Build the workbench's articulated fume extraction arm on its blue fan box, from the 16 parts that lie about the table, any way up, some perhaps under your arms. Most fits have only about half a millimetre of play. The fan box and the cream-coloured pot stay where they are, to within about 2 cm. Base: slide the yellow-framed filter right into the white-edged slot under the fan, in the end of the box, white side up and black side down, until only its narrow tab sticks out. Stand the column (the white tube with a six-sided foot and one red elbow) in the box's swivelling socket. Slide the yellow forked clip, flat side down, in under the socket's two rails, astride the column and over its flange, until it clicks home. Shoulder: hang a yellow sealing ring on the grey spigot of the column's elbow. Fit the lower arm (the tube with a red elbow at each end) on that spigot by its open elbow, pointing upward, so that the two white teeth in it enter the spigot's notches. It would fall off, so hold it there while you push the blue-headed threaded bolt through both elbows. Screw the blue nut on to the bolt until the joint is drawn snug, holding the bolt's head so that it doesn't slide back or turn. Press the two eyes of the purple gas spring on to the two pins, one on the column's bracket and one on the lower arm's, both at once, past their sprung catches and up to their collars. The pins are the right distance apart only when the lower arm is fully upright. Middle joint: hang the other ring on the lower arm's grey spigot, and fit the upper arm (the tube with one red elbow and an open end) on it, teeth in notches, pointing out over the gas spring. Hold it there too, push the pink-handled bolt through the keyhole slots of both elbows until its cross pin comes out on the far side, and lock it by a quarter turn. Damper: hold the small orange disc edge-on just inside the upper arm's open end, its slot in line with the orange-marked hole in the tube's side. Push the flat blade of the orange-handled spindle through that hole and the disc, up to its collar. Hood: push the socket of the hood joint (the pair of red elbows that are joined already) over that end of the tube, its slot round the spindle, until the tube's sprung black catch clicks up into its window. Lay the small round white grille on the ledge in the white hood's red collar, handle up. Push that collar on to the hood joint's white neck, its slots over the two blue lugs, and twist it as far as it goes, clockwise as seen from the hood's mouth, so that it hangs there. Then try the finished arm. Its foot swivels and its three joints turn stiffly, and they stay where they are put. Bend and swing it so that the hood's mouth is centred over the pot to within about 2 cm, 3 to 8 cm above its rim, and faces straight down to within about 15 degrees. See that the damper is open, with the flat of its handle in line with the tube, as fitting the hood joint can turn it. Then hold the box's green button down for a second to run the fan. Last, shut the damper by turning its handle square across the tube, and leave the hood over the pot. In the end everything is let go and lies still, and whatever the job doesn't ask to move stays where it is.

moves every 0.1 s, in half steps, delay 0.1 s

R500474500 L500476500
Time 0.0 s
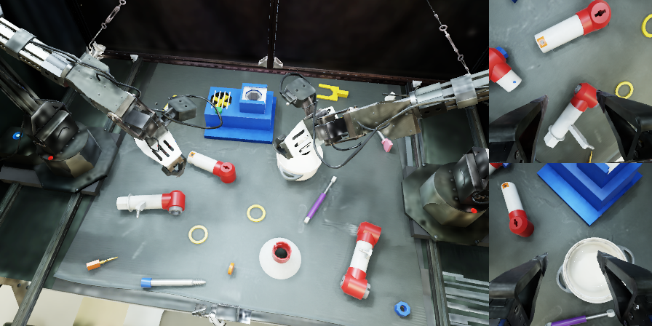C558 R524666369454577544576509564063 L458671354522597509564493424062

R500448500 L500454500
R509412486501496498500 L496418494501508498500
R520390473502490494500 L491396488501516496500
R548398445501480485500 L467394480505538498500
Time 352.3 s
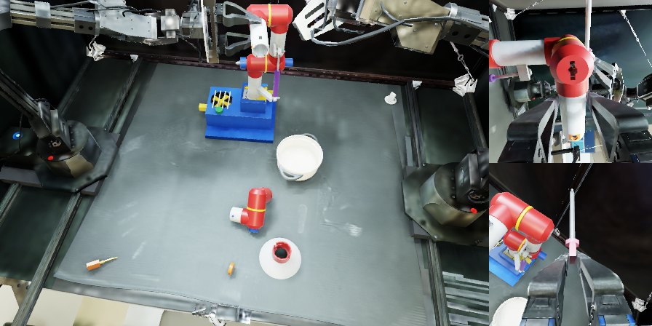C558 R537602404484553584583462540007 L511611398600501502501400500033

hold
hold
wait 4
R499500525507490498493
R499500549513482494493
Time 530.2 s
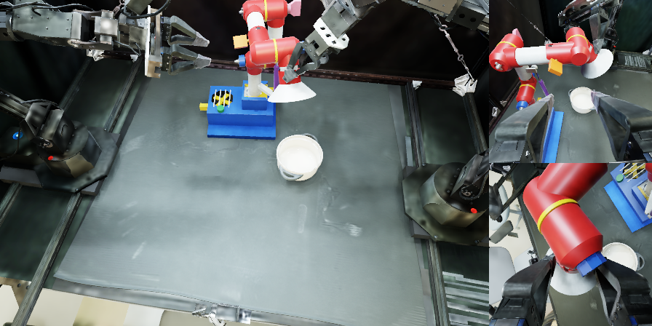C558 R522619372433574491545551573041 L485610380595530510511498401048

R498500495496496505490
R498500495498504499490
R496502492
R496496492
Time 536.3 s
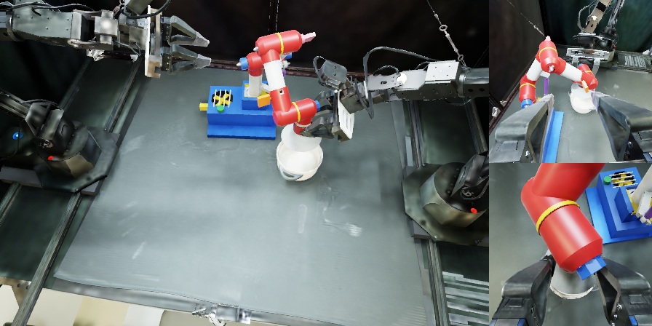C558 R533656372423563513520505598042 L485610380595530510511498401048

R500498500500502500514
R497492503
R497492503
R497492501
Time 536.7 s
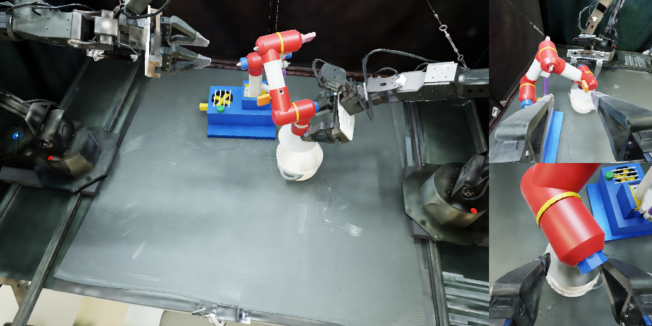C558 R533657371424564512520505598056 L485610380595530510511498401048

R497492501
R497494501
R497496501
R497496501
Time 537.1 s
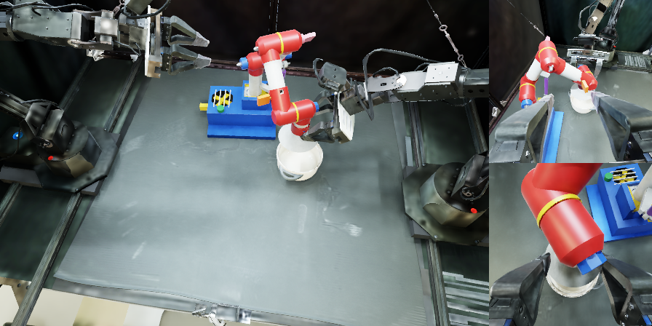C558 R533657371424563513520505598056 L485610380595530510511498401048

R497496501
hold
R509490499 L511506476499508497478
R518482498 L523514455495518496478
R529476498 L539520421488528491489
R536478500 L549526399484534486500
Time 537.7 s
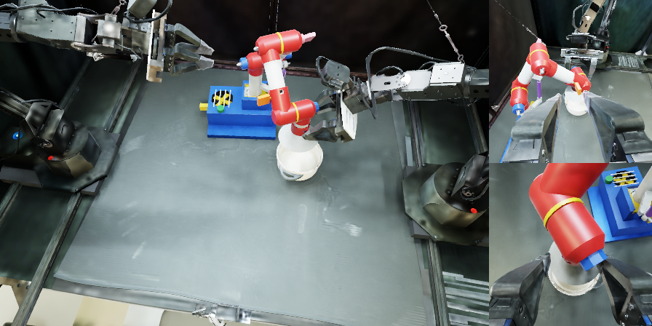C558 R535653370423562512520505598056 L489611373596527501502495400027

R543478499 L552526381480538480500
R546478497 L548526375477538477500
R546478491500500494500 L544522408480520474500
R543478488499502491500 L543516441483504470500
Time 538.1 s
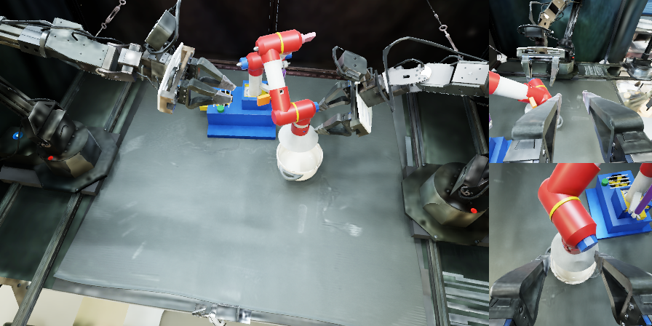C558 R541648369423562513520505598056 L497616355597515479481487403027

R542476485498506487500 L539526493485480476500
R539470486499510485500 L534534529491464478500
R541458481502512482500 L522550561500450489500
R545452476504514478500 L509564580506442496500
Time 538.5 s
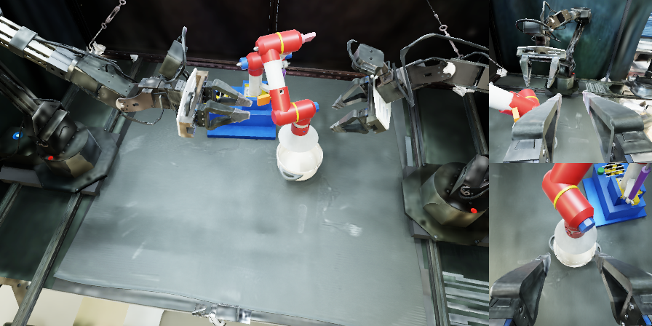C558 R548643366428568515526506596056 L505621353599500490490486402027

R544450478504514478500 L495564579509446503500
R543452482505512481500 L487560572510452508500
R538460490506510483500 L481550557509462510500
R531466496505510487500 L478542548509470510500
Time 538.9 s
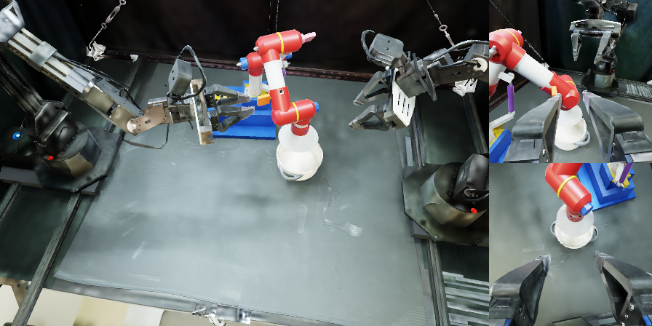C558 R557633361439576522537503593056 L505632367597502524524493403027

R519480501503508491500 L484524526504482506500
R508492503504504495500 L491510514501492503500
R500498506 L495502502
R498498506 L496500501
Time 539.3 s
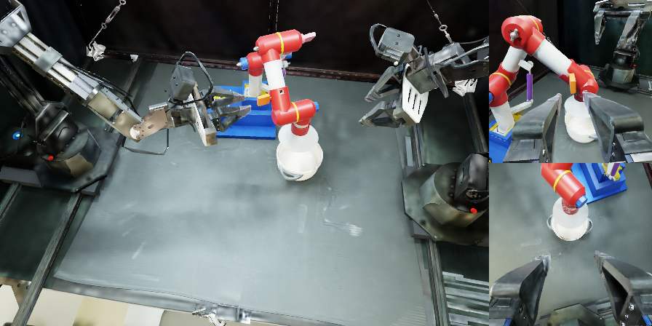C558 R559631360442578525540500592056 L503635371595504531531495405027

R498500506 L496500501
R498500506 L496500501
R499500504
hold
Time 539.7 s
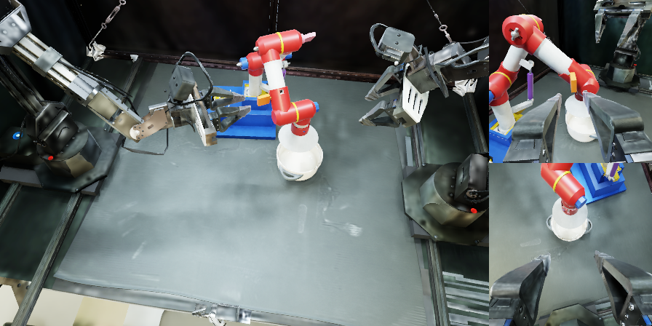C558 R559631361442578525540500592056 L503636371595504531532496405027

L499496497
L498496499
L498496499
hold
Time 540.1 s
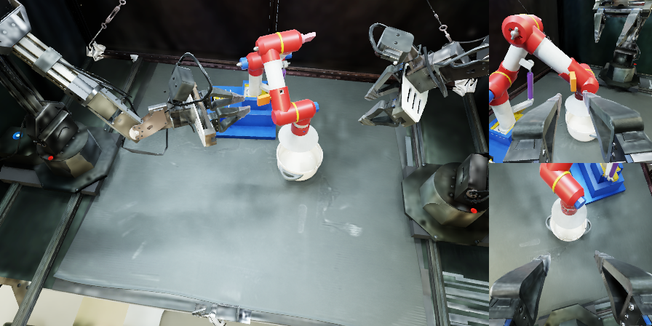C558 R559631361443578525540499592056 L503636371595504531531496405027

hold
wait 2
L516500504503502497500
L528504504504504495500
L531506507504502495500
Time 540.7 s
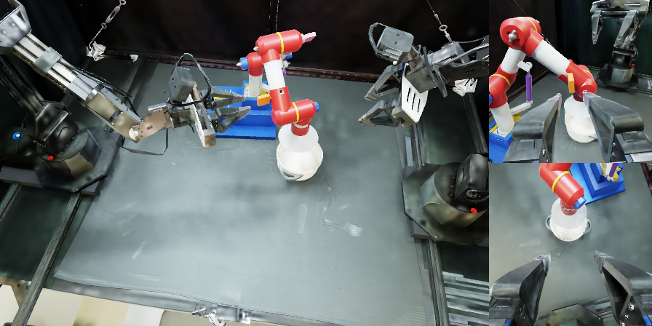C558 R559631361443578525540499592056 L504636370596502529529497404027

L530502511
L528498510
L526498510
L521498508
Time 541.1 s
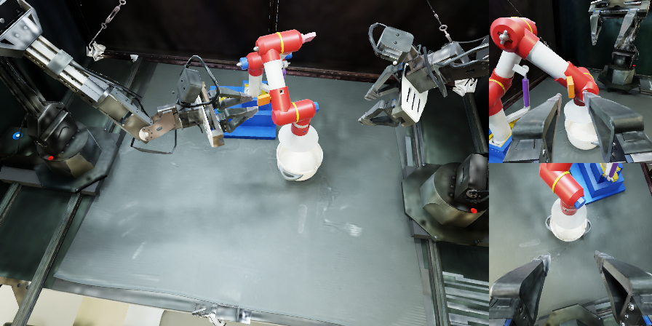C558 R559631361443578525540499592056 L508636371596500529529499404027

L519498507
L519498507
L517502506
L516500508
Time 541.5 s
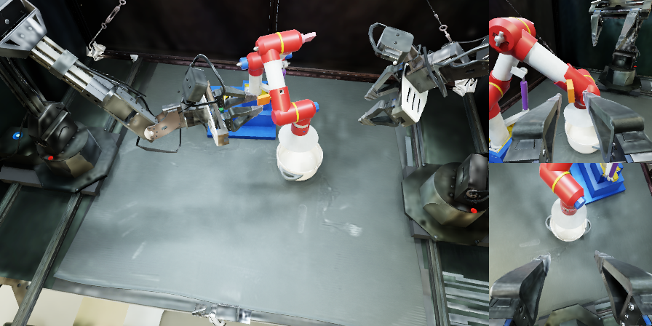C558 R559631361443578525540499592056 L510636372596500529529499404027

L516498508
L512498507
L509498505
L507500505
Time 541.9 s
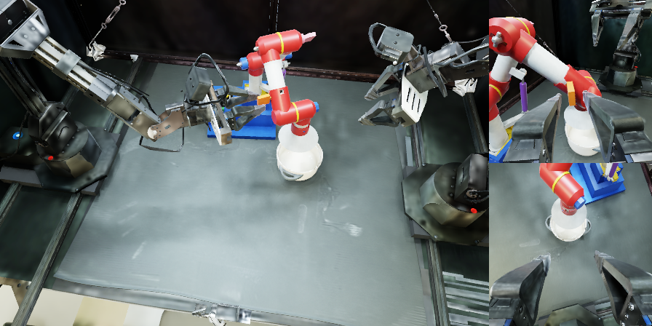C558 R559631361443578525540499592056 L511636372596500529529499404027

L509498505
L507500505
L505498504
L503500503
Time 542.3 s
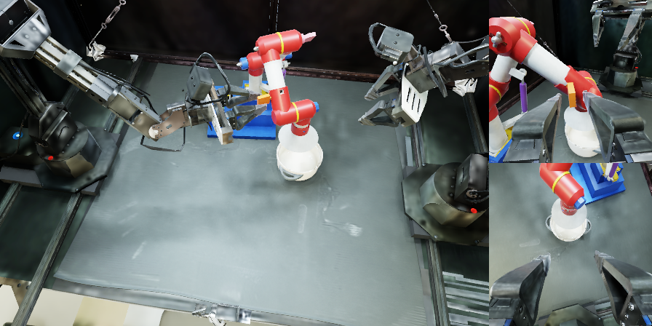C558 R559631361443578525540499592056 L512636372596500529529498404027

hold
hold
hold
hold
L500502500500500500474
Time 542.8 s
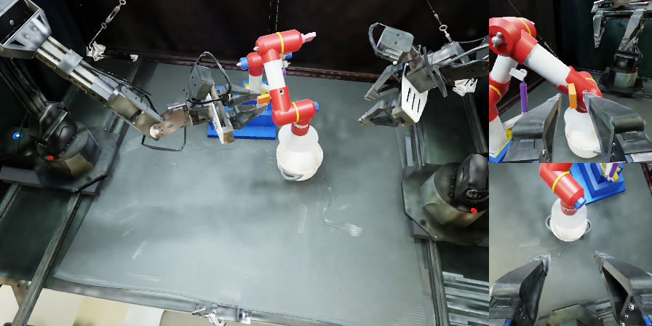C558 R559631361443578525540499592056 L512636373596500529529498404027

L500500500500500500474
L500500500500500500487
L500500500500500500494
L500500500500500500494
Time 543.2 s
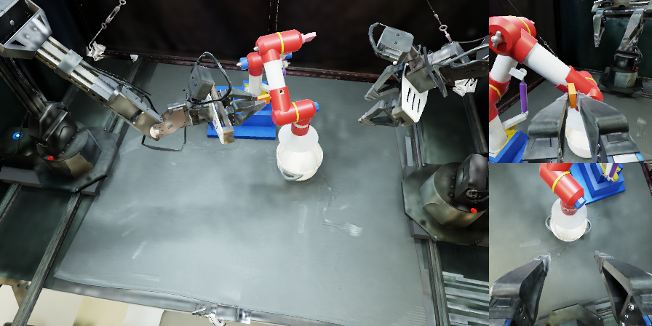C558 R559631361443578525540499592056 L512636373596500529529498404007

L500500500500500500494
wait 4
L500500500477500492494
L500500500456500486494
L500500500447500483494
L498500499445500482494
L498500499443500481494
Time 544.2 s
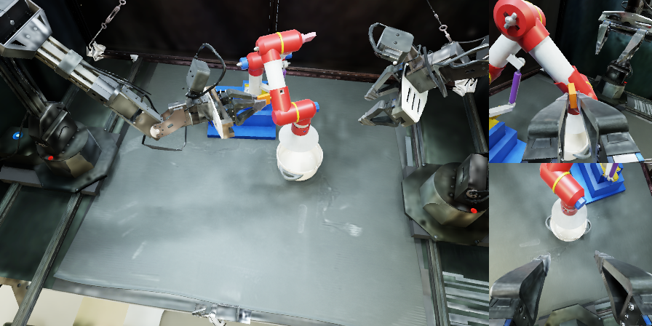C558 R559631361443578525540499592056 L512636372596500529528469409007

L497500501443500481494
L498500499445500482494
L497500501447502483494
L498500499467502490494
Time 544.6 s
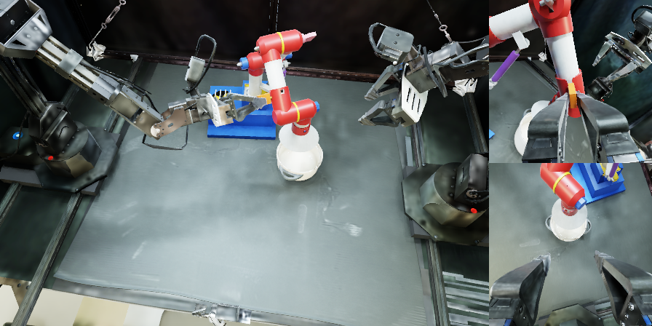C558 R559631361443578525540499592056 L513636372595500530522434429007

L496502499488502498494
L496500499
L496502501
L496502501
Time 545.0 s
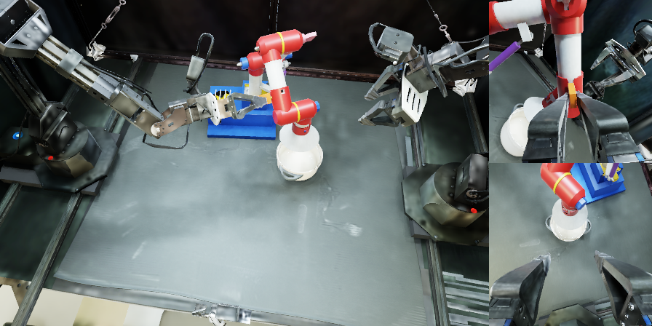C558 R559631361443578525540499592056 L513636372596500529520426436007

L496502501
L494500498
L496502499
hold
hold
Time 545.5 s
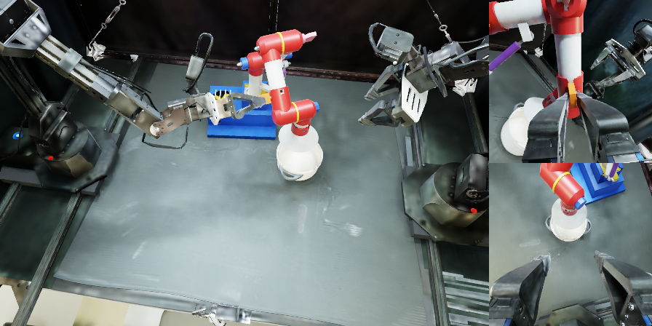C558 R559631361443578525540499592056 L512636372596500529520426436007

hold
L500502500502500501520
L498502499502500501520
L500500500501498498514
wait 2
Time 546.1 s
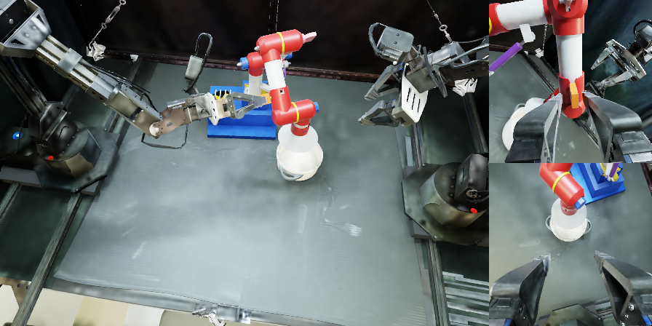C558 R559631361443578525540499592056 L512636373595499530520426436025

L501502496
L501502496
hold
hold
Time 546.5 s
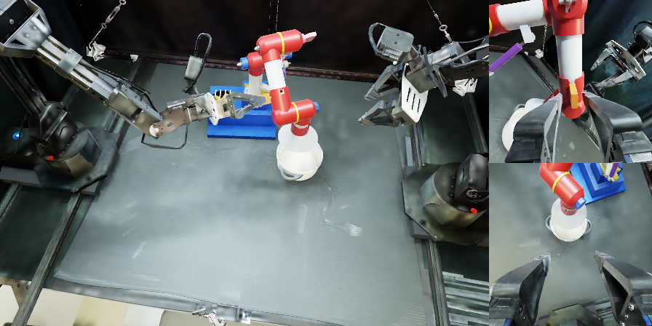C558 R559631361443578525540499592056 L512636373595500530520426436025

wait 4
L485500495
L469500491
L449498483500502500500
L438496482
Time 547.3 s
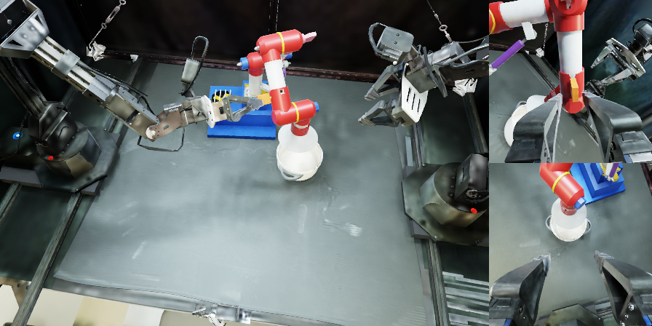C558 R559631361443578525540499592056 L509637371595500530520426435025

L450506486496514511500
L466518494489526524500
L469534510487530536500
L463546521488528540500
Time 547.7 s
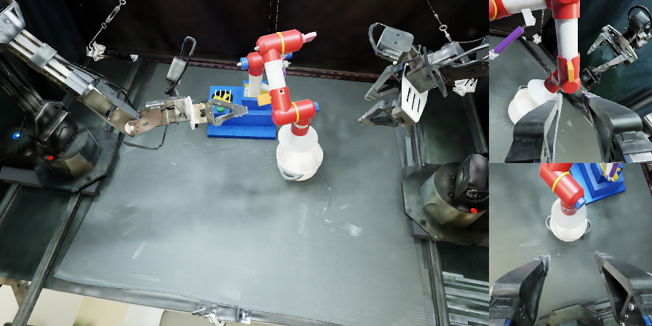C558 R559631361443578525540499592056 L501638368598509519519426436025

L455558530491524548500
L451564535494520553500
L455570554498510559500
L462570569503502563500
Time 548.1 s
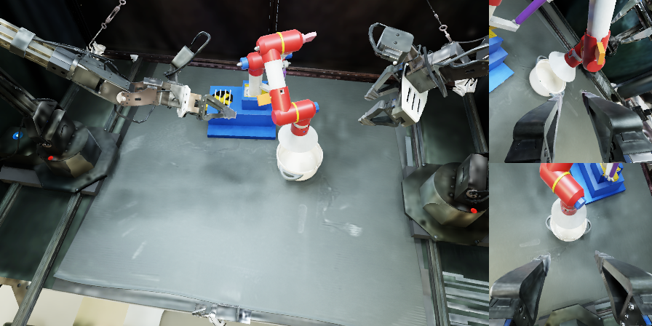C558 R559631361443578525540499592056 L494648373592538503532429437025

L470558587503496563500
L476550600502492565500
L467544616505486563500
L456536622506478560500
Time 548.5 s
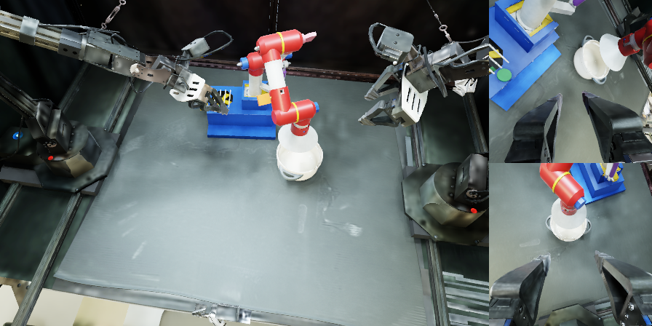C558 R559631361443578525540499592056 L488660387570571505557448436025

L468536599505480544500
L487540578504484529500
L505540544503492514500
L516538525501494504500
